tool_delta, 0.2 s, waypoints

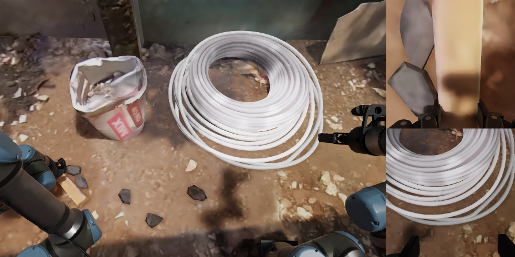R 507 648 318, 1 89 46, 100 -1 -1, 88. L -584 1165 318, 0 100 0, -67 0 -75, 42. Camera 1223, 7 89 46, 100 -7 0

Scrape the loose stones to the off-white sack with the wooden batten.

L498475500500500496459
